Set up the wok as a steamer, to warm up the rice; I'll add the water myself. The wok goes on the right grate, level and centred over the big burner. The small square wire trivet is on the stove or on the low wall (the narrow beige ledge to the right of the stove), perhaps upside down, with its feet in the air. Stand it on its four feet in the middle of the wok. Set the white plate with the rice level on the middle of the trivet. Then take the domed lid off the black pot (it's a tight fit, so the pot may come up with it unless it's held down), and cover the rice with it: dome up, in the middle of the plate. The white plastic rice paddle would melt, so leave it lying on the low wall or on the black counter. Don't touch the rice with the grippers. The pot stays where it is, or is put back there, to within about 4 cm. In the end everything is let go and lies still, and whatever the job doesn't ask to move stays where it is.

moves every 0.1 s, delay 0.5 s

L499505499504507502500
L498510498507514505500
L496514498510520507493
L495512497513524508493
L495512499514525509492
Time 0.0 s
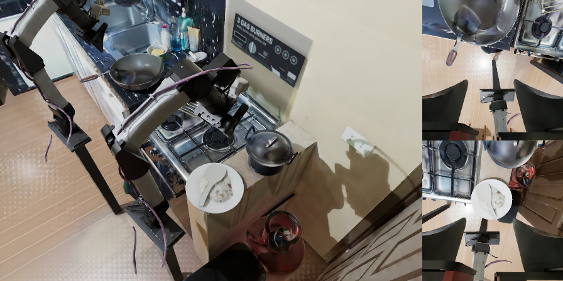C550 R507653393537586535571498429087 L377657516532589533573498432087

L495513500513525510500
L494515501513525510494
L494516502513525510500
L495515502513525510495
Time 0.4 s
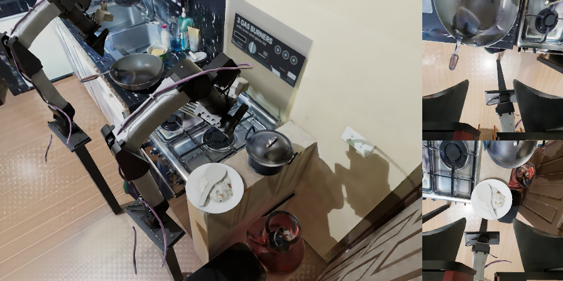C550 R507653393537586535571498429087 L377663516533589533562506422080

L496515502513525510500
L496515502513525510494
L495515501512525511500
L496515502513525511494
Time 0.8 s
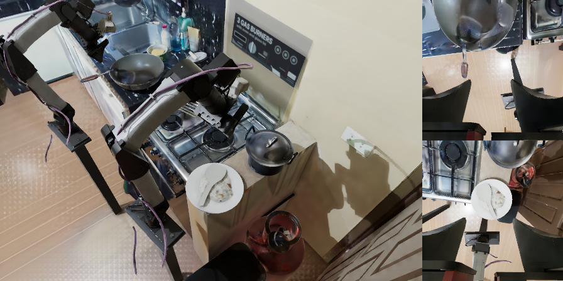C550 R507653393537586535571498429087 L376670517533588535541520411073

L497515502513525510500
L496516502513525510495
L496515502512525510500
L497516503512525511494
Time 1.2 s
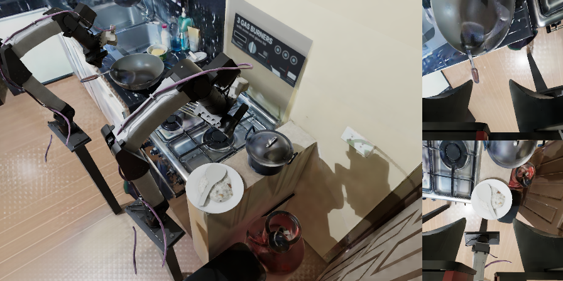C550 R507653393537586535571498429087 L375676517532587536520531407068

L497516504512525511500
L497519505512525511494
L497520506512525510500
L499525508511522510495
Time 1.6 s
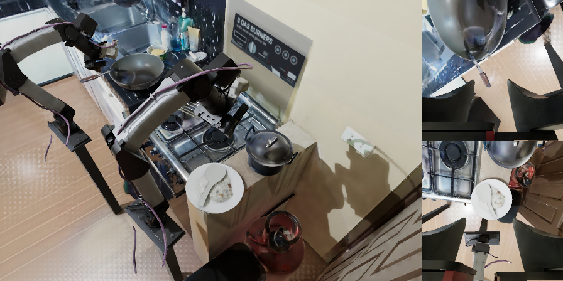C550 R507653393537586535571498429087 L374683518533586538494542410061

L500527509508519509500
L501526508506516508500
L500517506503511506500
L502515505501507503500
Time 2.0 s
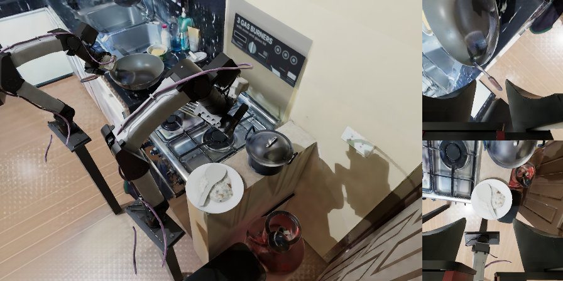C550 R507653393537586535571498429087 L374692519533586540465550421053

L505512506501504501500
L506514505
L505513503
L504511502
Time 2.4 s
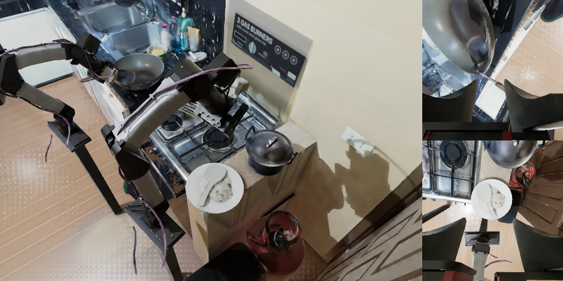C550 R507653393537586535571498429087 L374699521533585540450552431050

L504509502
L504509502
L504509502
L504508501
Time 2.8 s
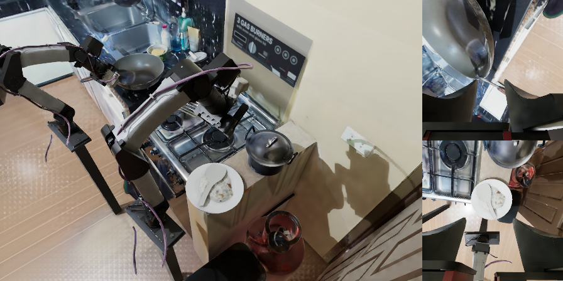C550 R507653393537586535571498429087 L375704524533585540447552433050

L503505500
L502503499
L502502499
L502502499
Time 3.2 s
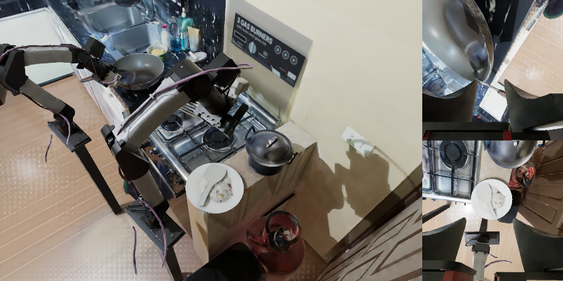C550 R507653393537586535571498429087 L376706525533585540447552433050

L502502499
L502502499
L502502499
L502502499
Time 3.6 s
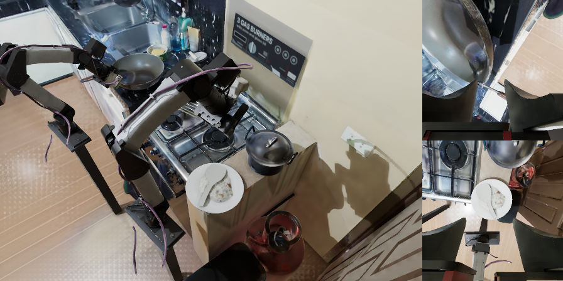C550 R507653393537586535571498429087 L377707525533586540447552433050

L502501499
hold
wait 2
L503508504
L505515508
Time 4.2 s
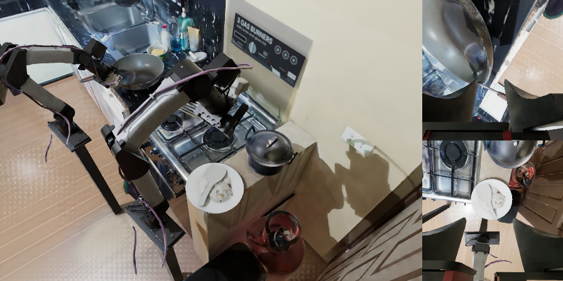C550 R507653393537586535571498429087 L377708525533586540446552433050

L503515506
L503514504
L505510505
L504511505
L502509502
L502507502
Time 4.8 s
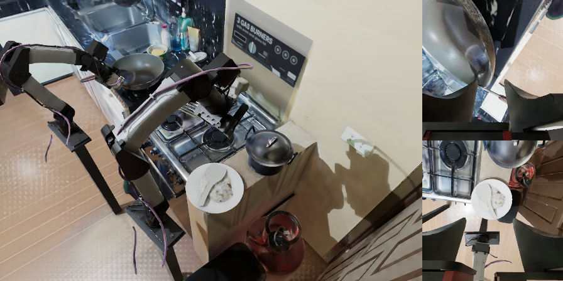C550 R507653393537586535571498429087 L378711527533585540446552434050

L503506503
L504507503
L503508503
L503508503
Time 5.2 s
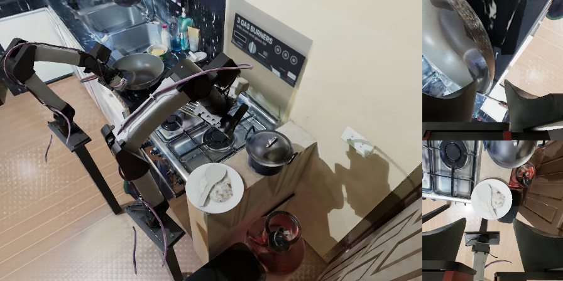C550 R507653393537586535571498429087 L380715529533586540446552434050

L502506501
L501503500
hold
hold
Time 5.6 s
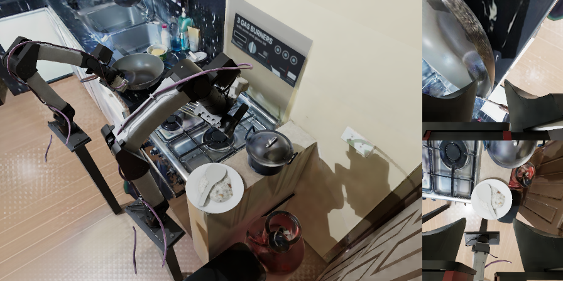C550 R507653393537586535571498429087 L380717530533585540446552434050

hold
L501500500500501500460
L501500500500501500460
L501500500500501499468
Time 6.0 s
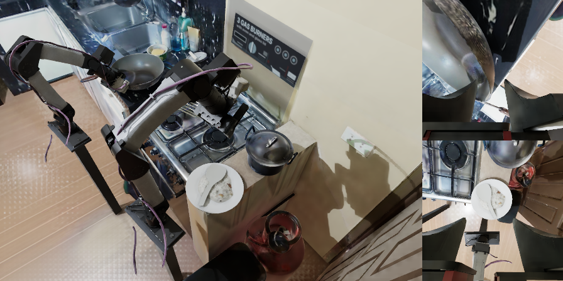C550 R507653393537586535571498429087 L381718531533586540446552434050

L501500500500500499489
L502499501500500499495
L503495503
L503495503
L503495503
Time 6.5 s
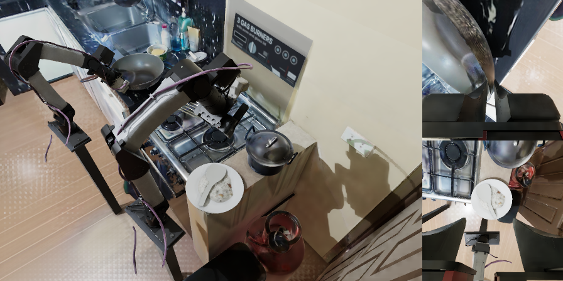C550 R507653393537586535571498429087 L381719531533586540446551434008

L503495503
L503495503
L503495503
L503495503
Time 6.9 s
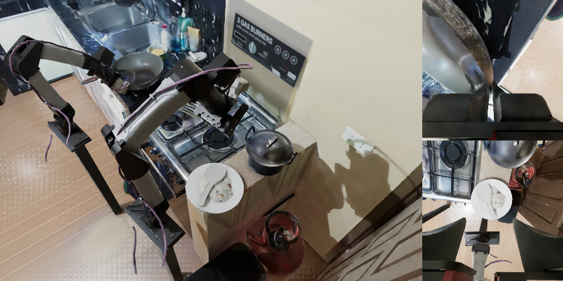C550 R507653393537586535571498429087 L381720530532586539445550433004

L503495503
L503495503
L503495503
L503495503
L502495503
L502496503
L502496503
L502496503
L502496503
L504471505504501498496
L507447508506501496496
L508433508507501495496
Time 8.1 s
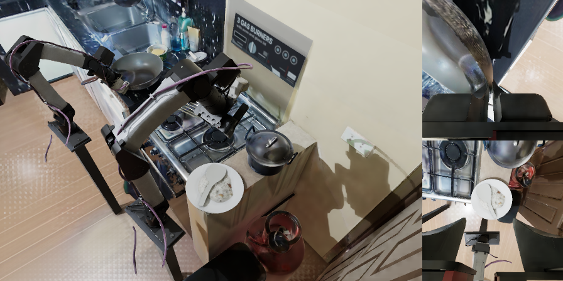C550 R507653393537586535571498429087 L381720530533586539446550433004

L512422510511501493496
L524422504514503493496
L534425496514504492496
L538445488512505494496
L536463486510504495496
L532476485509502497496
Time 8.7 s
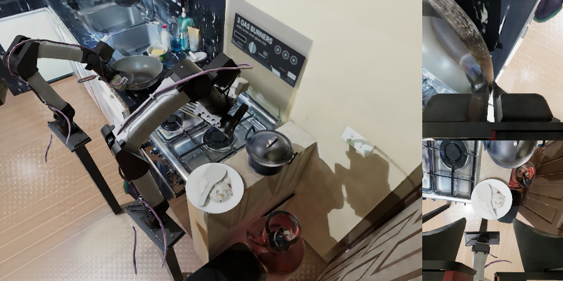C550 R507653393537586535571498429087 L380713527530590531444543429005

L519478495509498498496
L520478498509498498496
L524477497510498498496
L530477492511499497496
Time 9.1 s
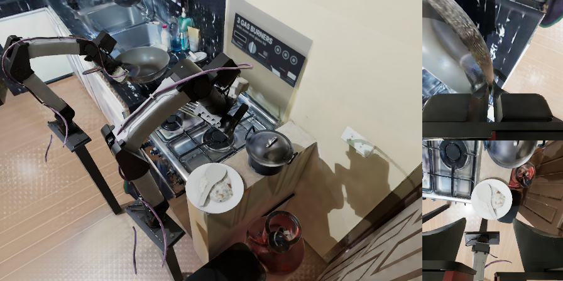C550 R507653393537586535571498429087 L391700521537588530440547436005

L524477497510499496496
L525477498510499496496
L528476497511499496496
L534475494511500495496
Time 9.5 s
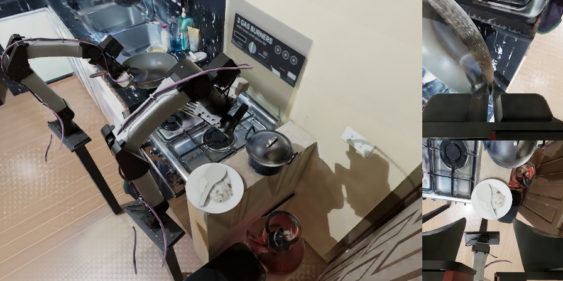C550 R507653393537586535571498429087 L400700513538588526436546438005

L526475499511499495496
L527475499511499495496
L530475497511499495496
L535476494511499495496
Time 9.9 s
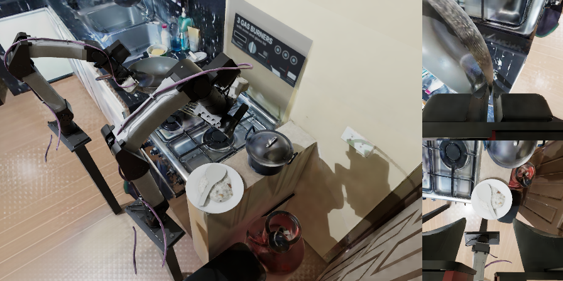C550 R507653393537586535571498429087 L409701504538589524433545441005

L526476499511499494496
L526476498510499494496
L530475497511499494496
L537475494511499494496
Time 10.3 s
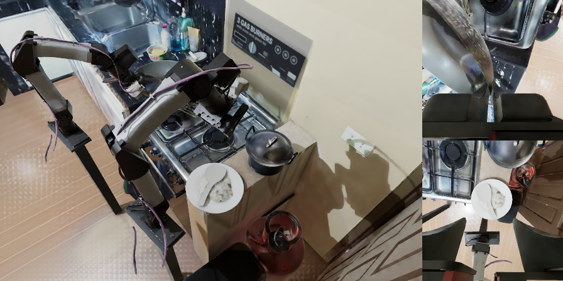C550 R507653393537586535571498429087 L417701498540589522430545445005

L527476498511499495496
L527476497510499494496
L529475496511499494496
L536475494511500494496
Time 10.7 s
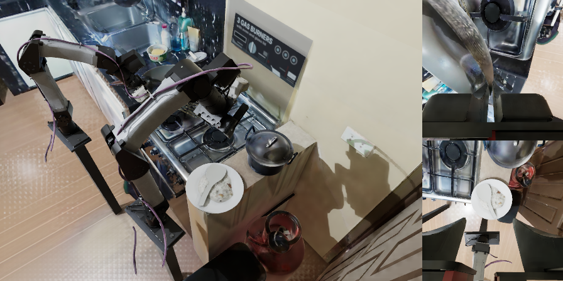C550 R507653393537586535571498429087 L425702491541589519427545448005

L527475499511500494496
L527475498510500494496
L530475496510500493496
L538475492510500493496
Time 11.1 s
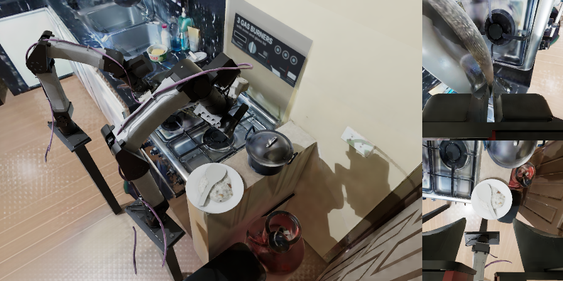C550 R507653393537586535571498429087 L435702483542589517425545451005

L540475487510502493496
L540475486510502493496
L539475488510502492496
L539474490510501492496
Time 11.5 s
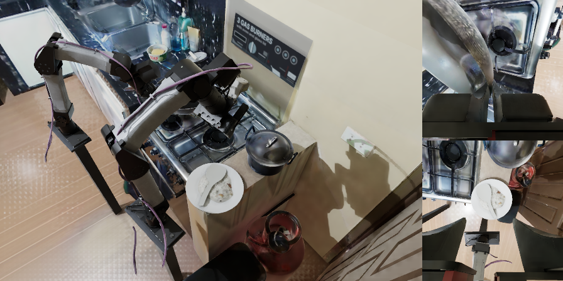C550 R507653393537586535571498429087 L444703476542589515422544455005

L539474490510501492496
L540473489510501492496
L540474489510501492496
L540475488510501491496
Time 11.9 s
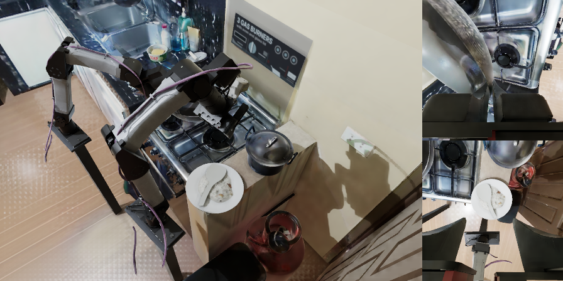C550 R507653393537586535571498429087 L455703466543589512419544461005

L538475490510501491496
L534485493510501491496
L531495497510500491496
L524494503510499492496
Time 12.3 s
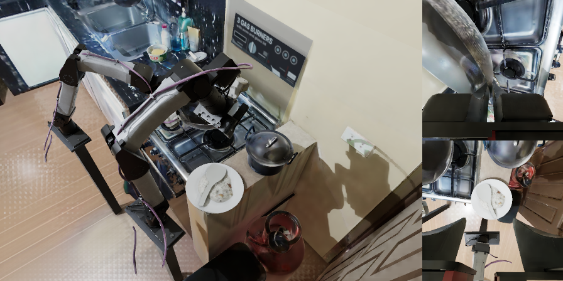C550 R507653393537586535571498429087 L465704458544590509417544465005

L514500510510498494496
L507504514510498494496
L504508516510498495496
L498516517511497497496
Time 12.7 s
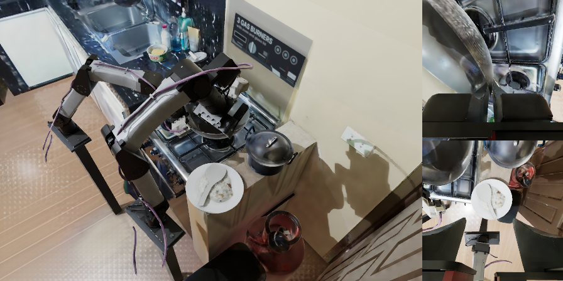C550 R507653393537586535571498429087 L475707450545589507416545469005

L497517517511497498496
L501507516510497496496
L502501516510497496496
L501502516510497496496
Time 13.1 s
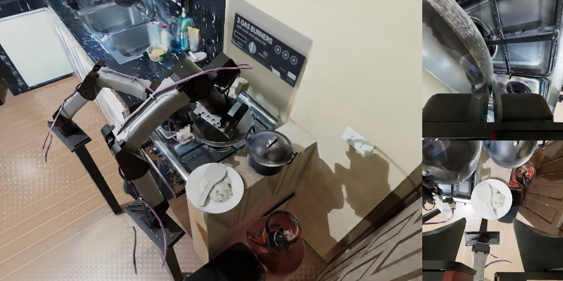C550 R507653393537586535571498429087 L479717447546589506416545471005

L499506516510497497496
L497509516510497499496
L495507515509497500496
L495510514508497501496
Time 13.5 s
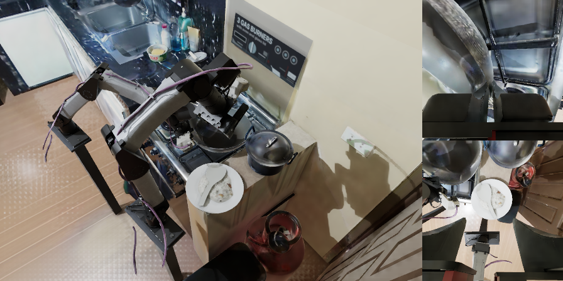C550 R507653393537586535571498429087 L479725447546589507416545471005

L494512514508497501496
L494515513508498501496
L493515513507498502496
L491513513507498503496
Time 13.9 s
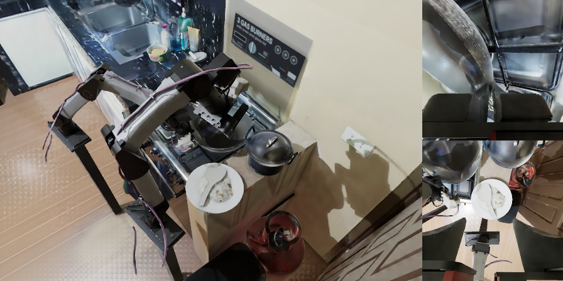C550 R507653393537586535571498429087 L480727448549587508417549472004

L490513512507498503496
L492509513507497502496
L494505516506497502496
L494504515506497502496
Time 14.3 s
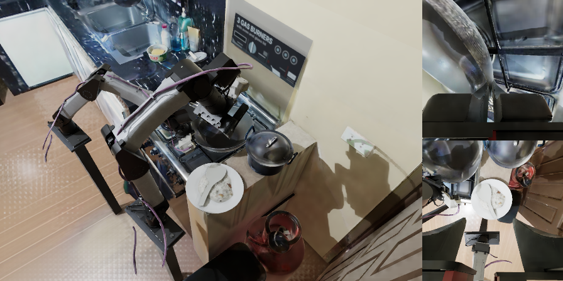C550 R507653393537586535571498429087 L481728448550586509418551472004

L494504514506497502496
L494504514506497502496
L494504514506497502496
L494504514506497502496
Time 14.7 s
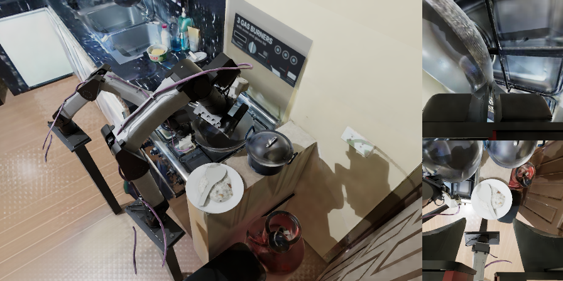C550 R507653393537586535571498429087 L481728448551585509419552472004

L494504514506497502496
L494504514506497502496
L494504513506498502496
L495504511505498502496
L496503508504499501496
L497503504
L498503503
L498503502
L498503502
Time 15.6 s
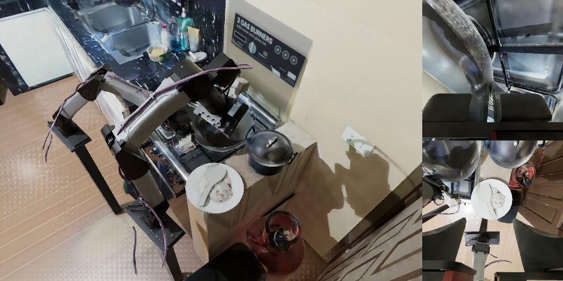C550 R507653393537586535571498429087 L480728450550585513419552472004

L498503502
L498503502
L498503502
L498503502
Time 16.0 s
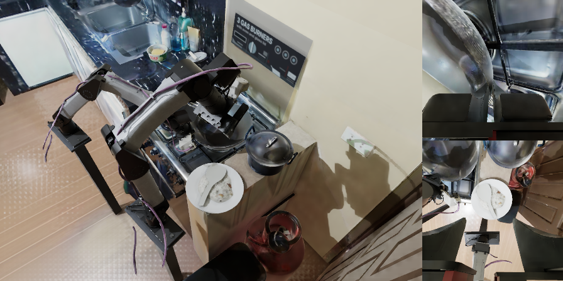C550 R507653393537586535571498429087 L480728451550585514419552472004

L498502501
L498502501
L498502500
L498502500
L498502500
L498502500
L498502500
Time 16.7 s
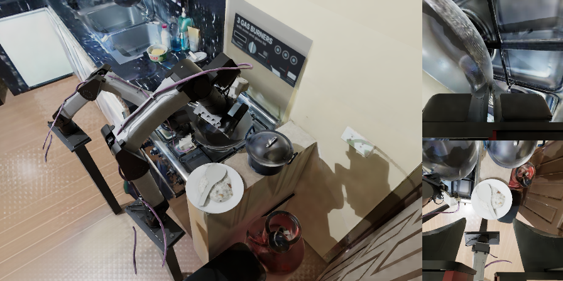C550 R507653393537586535571498429087 L480728452550585515419553473004

L498502500
L498501500
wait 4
L500496501499500502496
L502491502499500503496
L503488503499499504508
L505489502499499504500
L510492499498500500518
L510495497497499498518
L508499496496500498511
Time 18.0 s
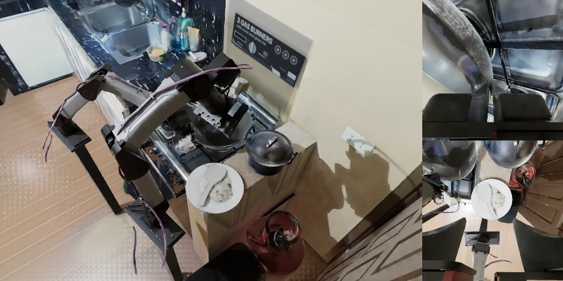C550 R507653393537586535571498429087 L479729452549586516418551473004

L508500494496500498500
L507500493496500499500
L507500492496500499500
L508500492496500498520
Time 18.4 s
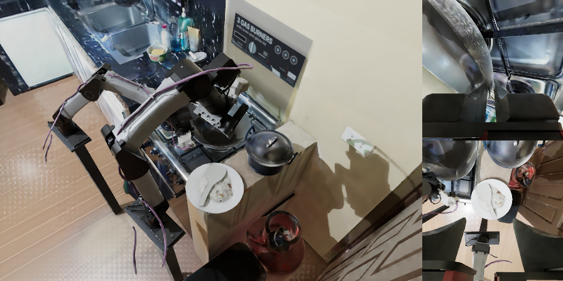C550 R507653393537586535571498429087 L478726455543588519415546474016

L508501492496500498520
L508502492495501499511
L508502491495501499500
L508502491495501498500
L507503492495501499500
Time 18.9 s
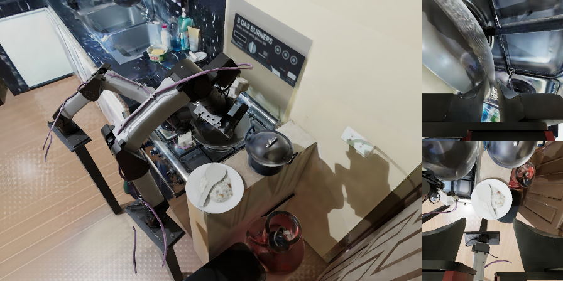C550 R507653393537586535571498429087 L478725455543588519415547474026

L507503492495500499500
L507503491495500499500
L505505490495501500500
L503507490495501500500
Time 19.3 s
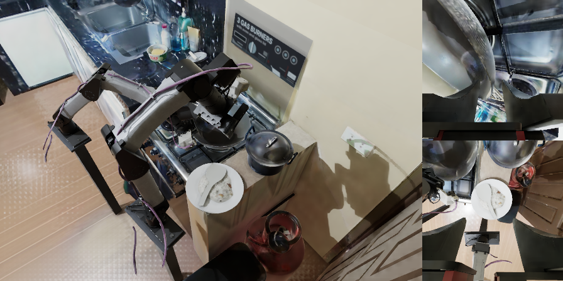C550 R507653393537586535571498429087 L478725455543588520416547474041

L500509489496501501500
L500510489496501502500
L500510489496501501500
L500509489496501501500
L500509489496501501500
L501508489495501501500
L501508489495501501500
L501507489495501501500
L501508489496501501500
L502507488495501501500
L501507489495501501500
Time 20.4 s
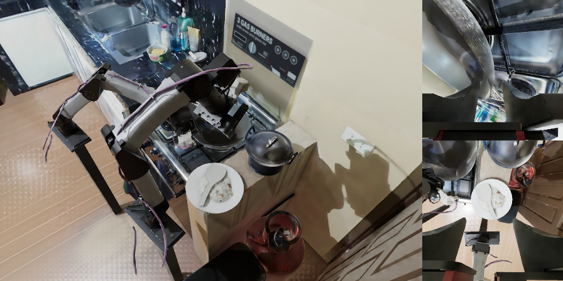C550 R507653393537586535571498429087 L477726455542588520415546474041

L502507489495501501500
L502507488495501500500
L502507488495501500500
L502507489495501501500
L499483488495501499500
L496459488495502498500
L496436489494501495500
L502412489493501489500
L509421488492501486500
L507443501487498487500
L499469516483496491500
L495484523481495495500
L496490526477494495500
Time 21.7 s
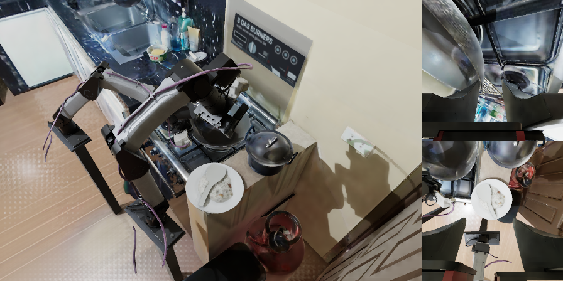C550 R507653393537586535571498429087 L472721456535591521412539475041

L500491522473495492500
L502491520470495490505
L501490520469495490505
L502491519468495490505
